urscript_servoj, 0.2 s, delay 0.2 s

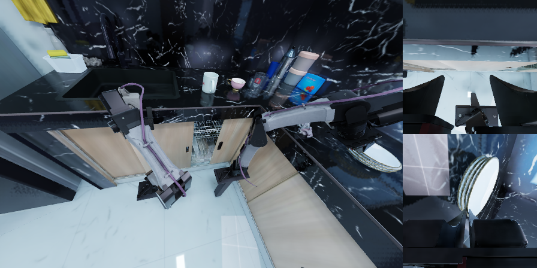R joints -119 85 122 -76 -19 -104, -154 -548 55, -7 -80 -60, -7 -59 80, 5. L joints 33 46 74 -66 26 19, 193 280 -68, 83 2 -56, 2 -100 1, 87. Camera -260 122 335, 65 -23 -72, -22 -97 11
servoj([-2.0854, 1.4833, 2.1231, -1.3251, -0.3329, -1.8205]) # right
rq_move(240) # right
servoj([0.5761, 0.8088, 1.2863, -1.1513, 0.4561, 0.3340]) # left
rq_move(0) # left

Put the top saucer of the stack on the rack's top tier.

servoj([-2.1078, 1.4792, 2.1353, -1.3446, -0.3418, -1.8385]) # right
rq_move(255) # right
